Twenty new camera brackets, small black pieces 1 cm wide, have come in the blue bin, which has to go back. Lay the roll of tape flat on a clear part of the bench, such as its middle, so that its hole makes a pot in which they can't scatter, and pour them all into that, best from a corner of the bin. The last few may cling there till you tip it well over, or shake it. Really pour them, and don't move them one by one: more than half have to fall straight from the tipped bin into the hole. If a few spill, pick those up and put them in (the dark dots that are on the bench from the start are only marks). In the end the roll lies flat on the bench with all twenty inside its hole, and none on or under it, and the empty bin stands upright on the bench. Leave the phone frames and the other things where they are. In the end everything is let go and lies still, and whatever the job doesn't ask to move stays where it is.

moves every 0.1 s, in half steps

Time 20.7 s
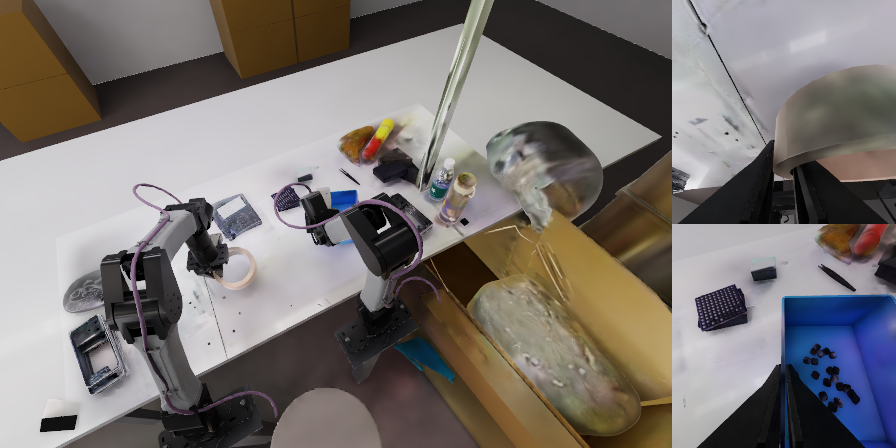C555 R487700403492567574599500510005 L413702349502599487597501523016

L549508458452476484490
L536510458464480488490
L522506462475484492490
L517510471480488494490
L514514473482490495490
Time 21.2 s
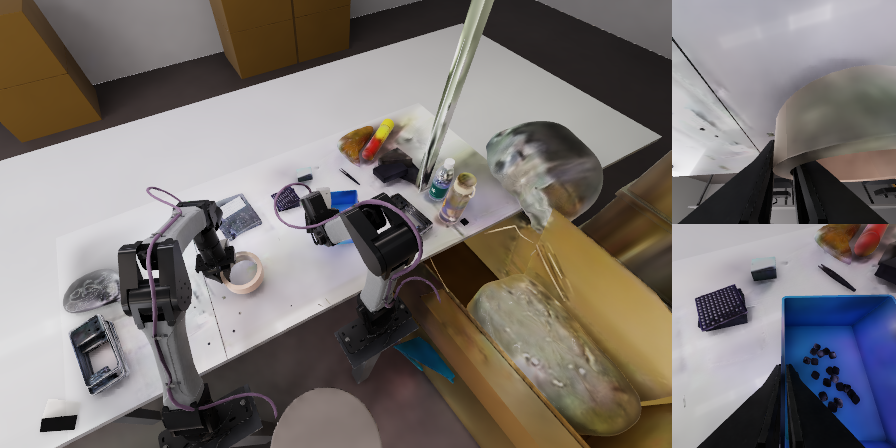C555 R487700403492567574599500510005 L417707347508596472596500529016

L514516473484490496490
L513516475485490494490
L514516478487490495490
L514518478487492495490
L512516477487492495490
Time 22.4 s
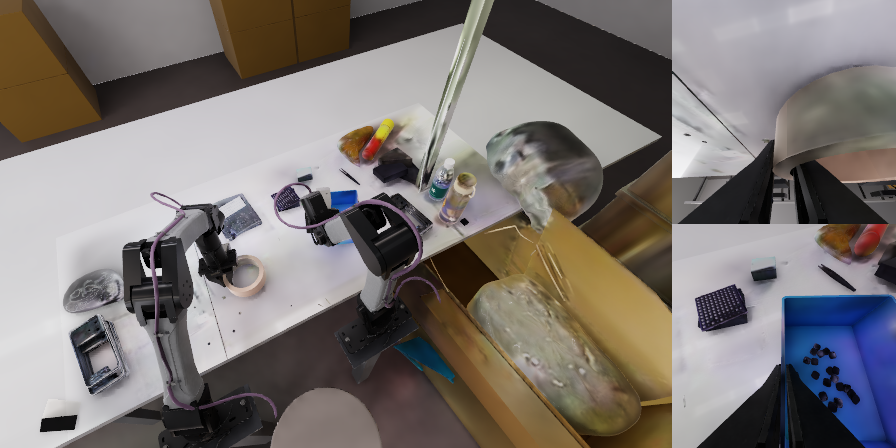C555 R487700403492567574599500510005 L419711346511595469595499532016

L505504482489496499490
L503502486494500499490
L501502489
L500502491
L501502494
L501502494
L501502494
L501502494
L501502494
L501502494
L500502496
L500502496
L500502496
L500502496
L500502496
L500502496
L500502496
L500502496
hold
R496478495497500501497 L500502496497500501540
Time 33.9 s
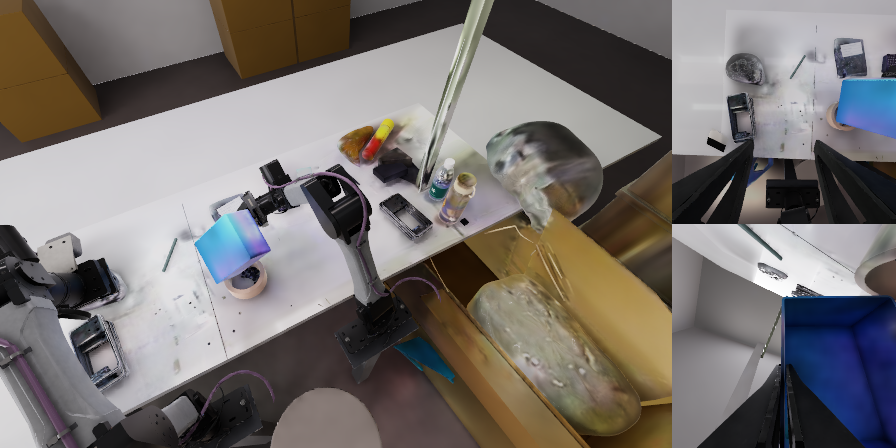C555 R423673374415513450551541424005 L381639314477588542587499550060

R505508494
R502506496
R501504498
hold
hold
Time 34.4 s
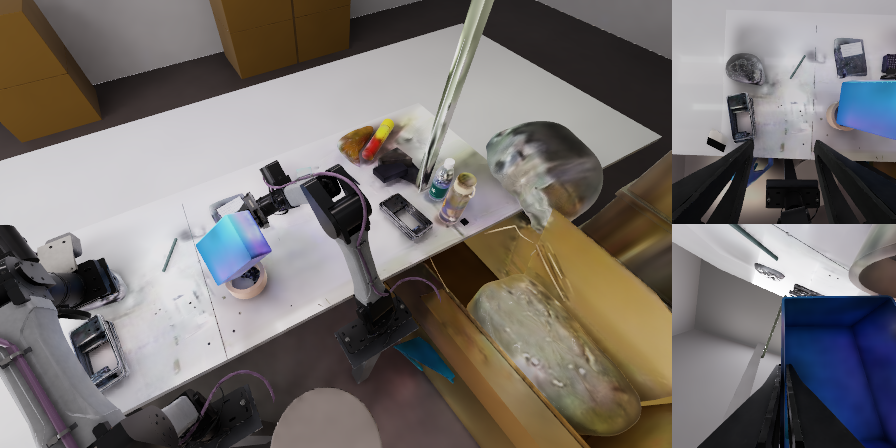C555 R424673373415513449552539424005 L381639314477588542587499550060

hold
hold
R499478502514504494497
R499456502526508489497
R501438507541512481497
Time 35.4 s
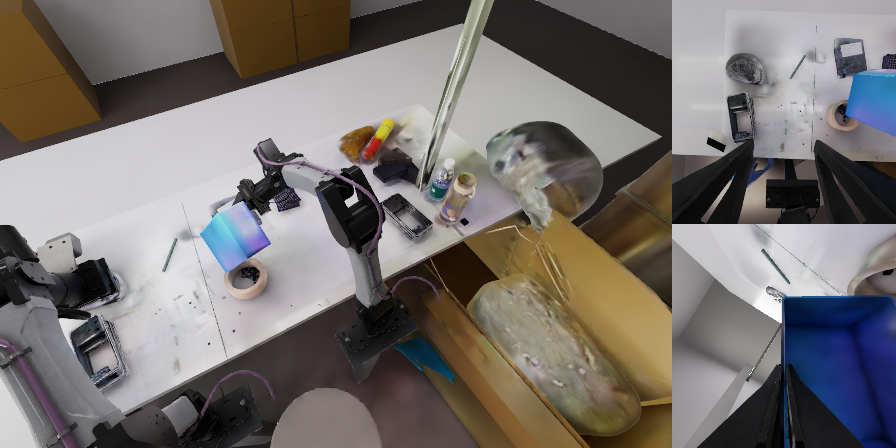C555 R427664376417542464555553435005 L381639314477588542587499550060

R540482514558506467497
R544474519562504467497
R551464524564502468497
R555454529566502469497
R562456532564502468497
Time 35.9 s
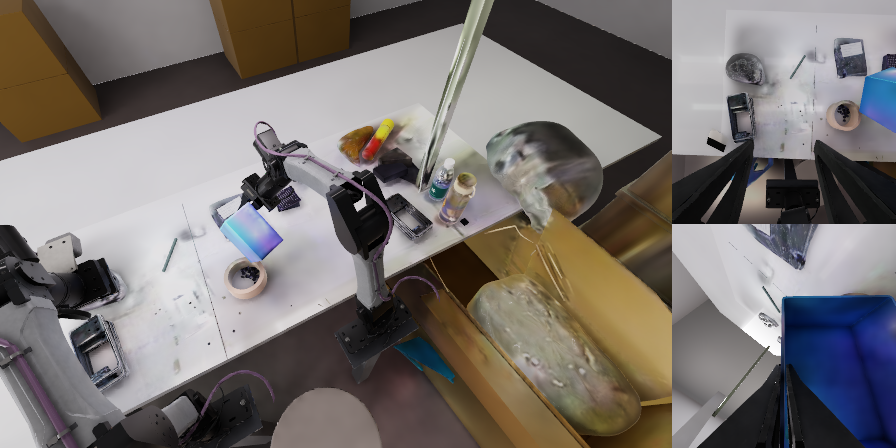C555 R435663379427566480565558451005 L381639314477588542587499550060

R567458535564502468497
R576466540562500467497
R581470544563500465497
R583474548565500466497
R588476552565500466497
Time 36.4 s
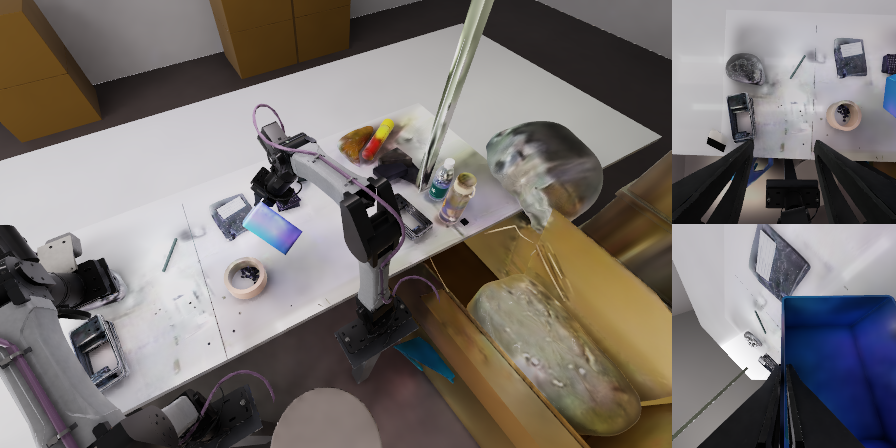C555 R446662383441581500577556470005 L381639314477588542587499550060

R590484551566500464497
R590496551562500462497
R590506553563500461497
R587506559565498462497
R587504563567498463497
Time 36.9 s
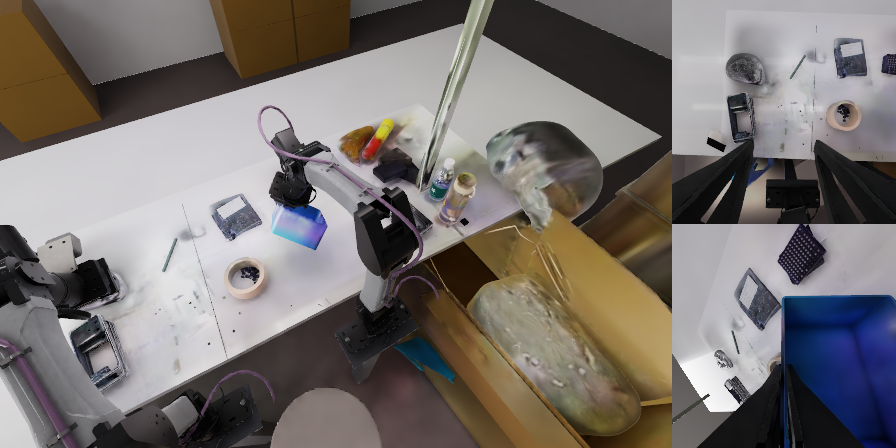C555 R461668387459589521589544487005 L381639314477588542587499550060

R584500568569498463497
R585502571570498464497
R583502575571498463497
R580506575573498464497
R575504577574498462497
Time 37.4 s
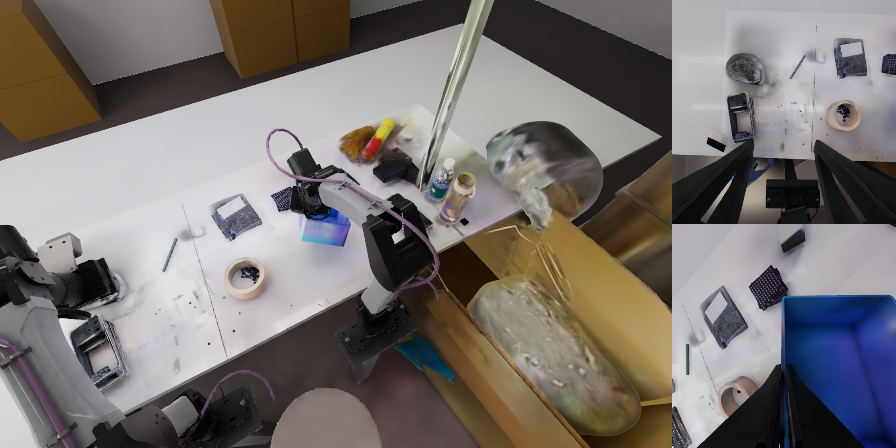C555 R476679392475587542597526503005 L381639314477588542587499550060

R565510574576498463497
R556512574576500463497
R537486569565502475497
R524484567557504482497
R513482566553506489497
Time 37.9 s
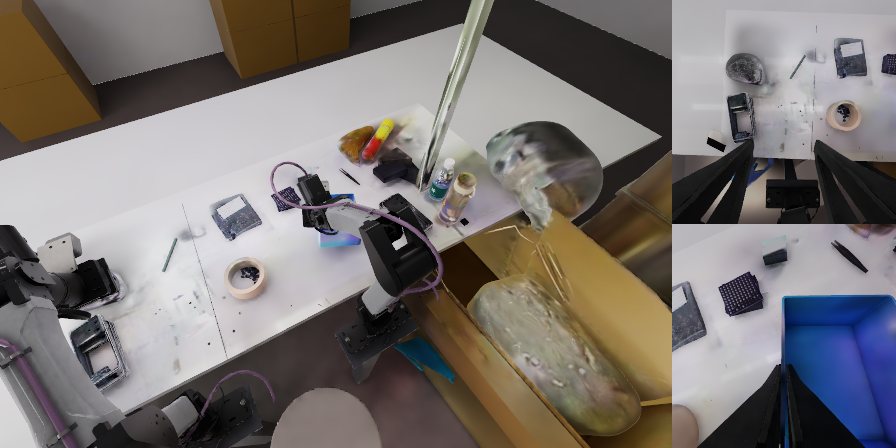C555 R484691395486580558599508513005 L381639314477588542587499550060

R513500557546508490497
R516508547538510488497
R513488545536510492497
R510480541531510496497
R508484536526510498496
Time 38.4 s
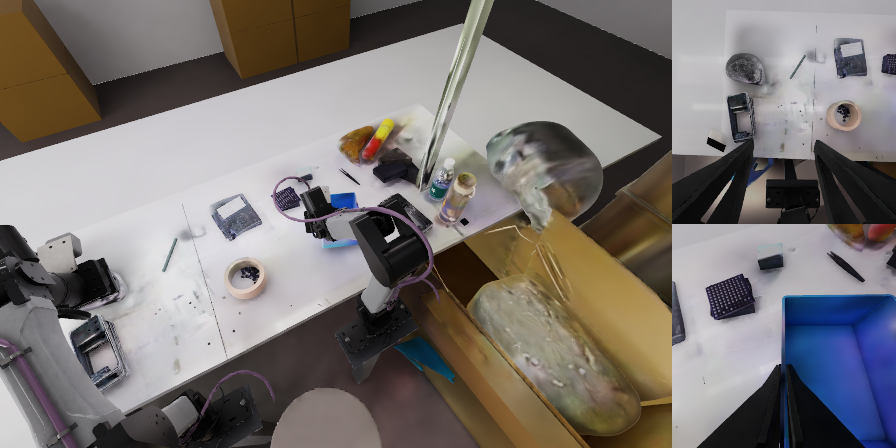C555 R486698399489573567599502514005 L381639314477588542587499550060

R508488531524510497497
R509492527520510497497
R510494523517510498496
R510498519514510498496
R511502514513510498497
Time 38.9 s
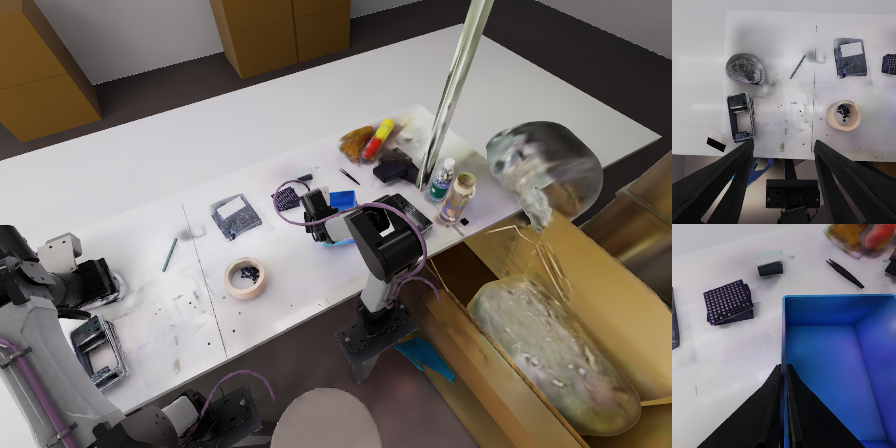C555 R486700401489570571599501514005 L381639314477588542587499550060

R510504512513510498497
R511502510510510498496
R510500507507510499497
R511498506505508498497
R512498504505508498496
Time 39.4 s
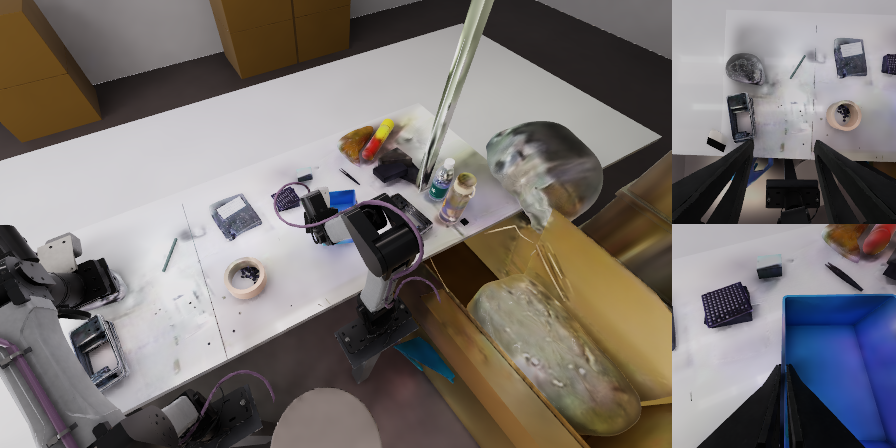C555 R486700402489568573599501514005 L381639314477588542587499550060

R512498504505508498497
R510498503505508498497
R510498503504508497496
R510498503504508497497
R509496505503506499496
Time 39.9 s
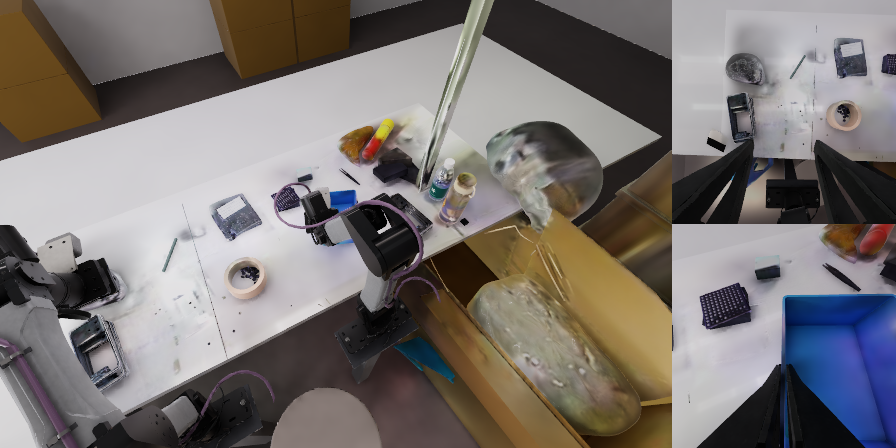C555 R486700402491567573599501512005 L381639314477588542587499550060

R507496504503506499496
R505498503
R504498502
hold
hold
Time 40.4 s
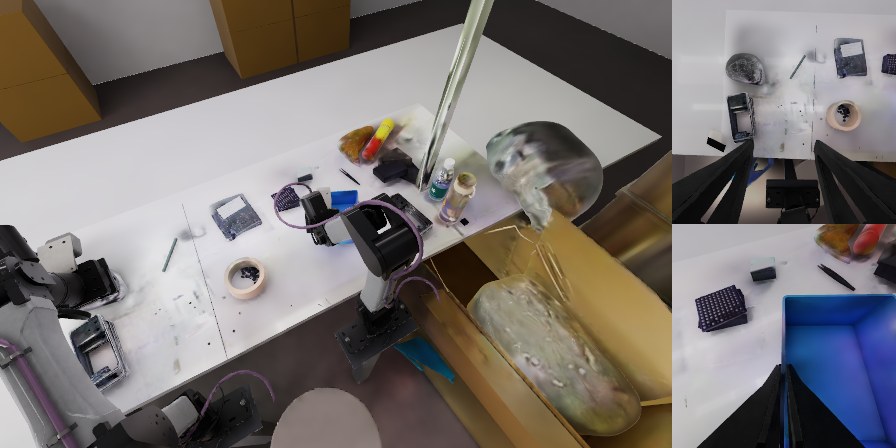C555 R487700403493567574600500510005 L381639314477588542587499550060

R499498502501498498532
R499498502501498498532
R497498501501498498522
R495496502
R495496502
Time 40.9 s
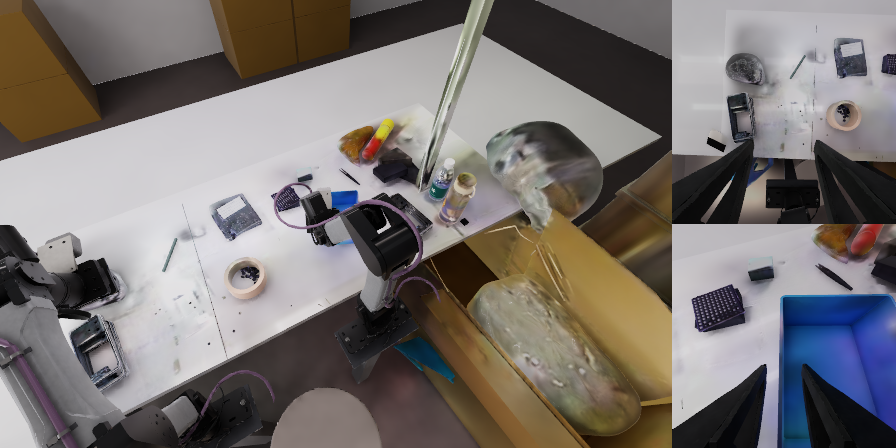C555 R488700403494567574600499509035 L381639314477588542587499550060

R495496502
R495472502
R495448502
R501412494497494501500
R505378491496490503500
R517374471487480500500
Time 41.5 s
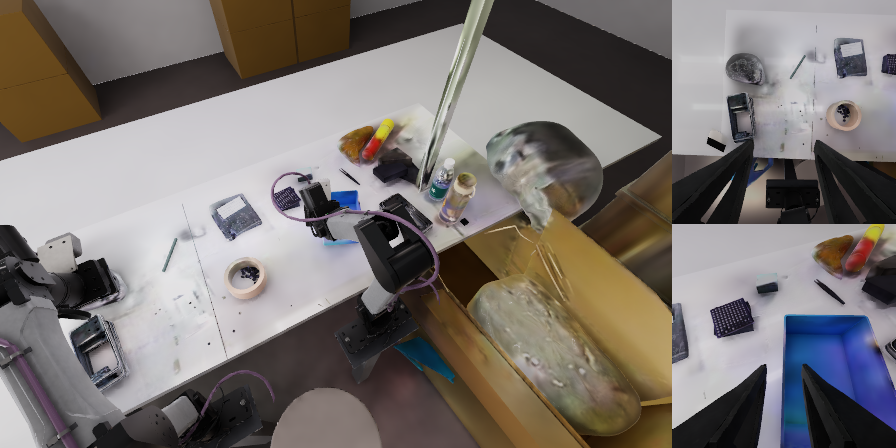C555 R487691402492566574599499511035 L381639314477588542587499550060

R530390450474472493500
R540416435465470489500
R536432426461466489500
R522464437466472491500
R510488451476480494500
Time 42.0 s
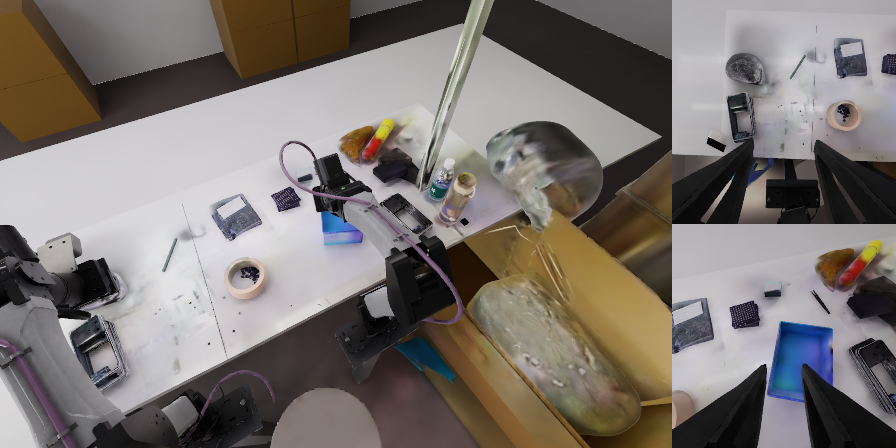C555 R493669397486573567597498524035 L381639314477588542587499550060

R501506464483488498500
R499502477488492501500
R498492486495494502500
R497488492
R497484496
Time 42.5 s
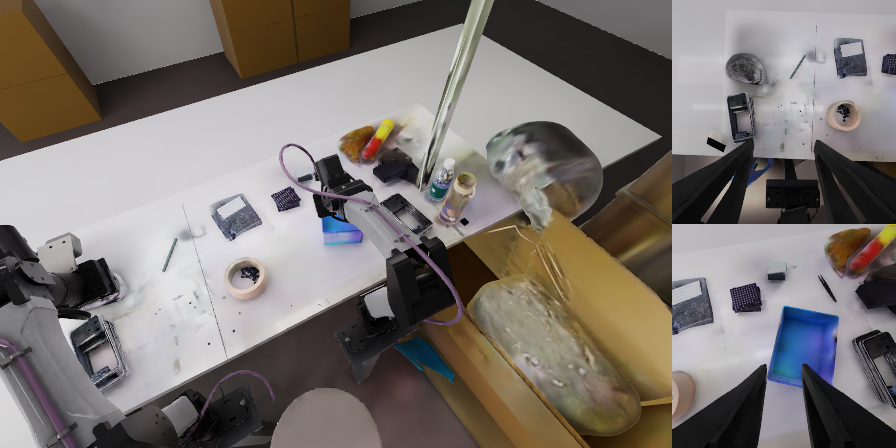C555 R494672392484579559596497529035 L381639314477588542587499550060

R497482501
R499486502
R499492502
hold
hold
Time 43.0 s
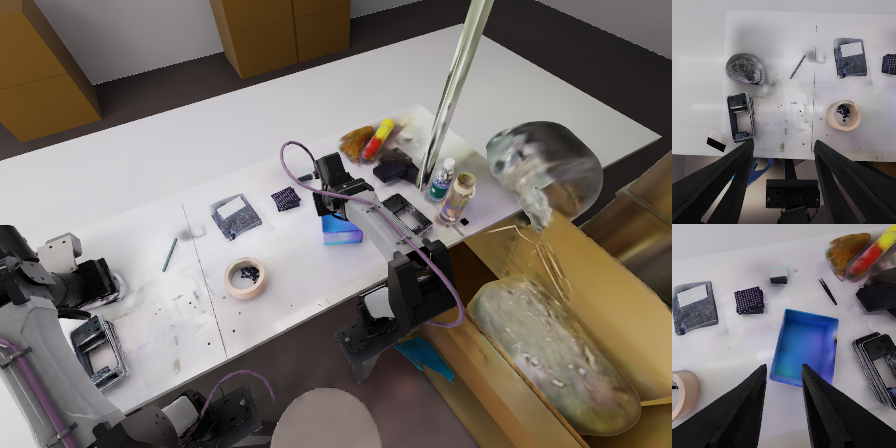C555 R493670392483579559595498530035 L381639314477588542587499550060

hold
hold
hold
hold
hold
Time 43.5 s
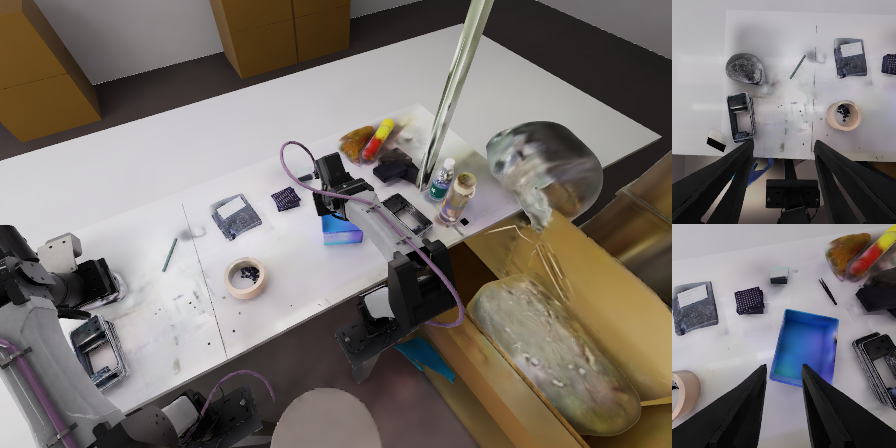C555 R493670392483579560595498530035 L381639314477588542587499550060

hold
hold
hold
hold
hold
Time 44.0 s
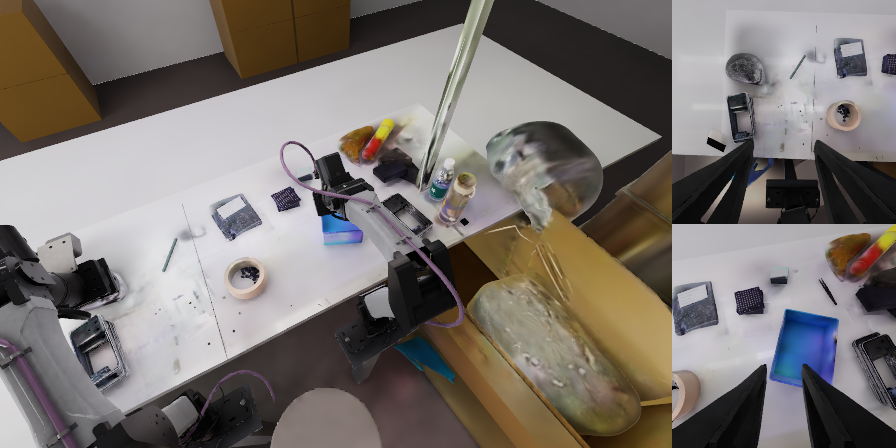C555 R493670392483579560595498530035 L381639314477588542587499550060

done
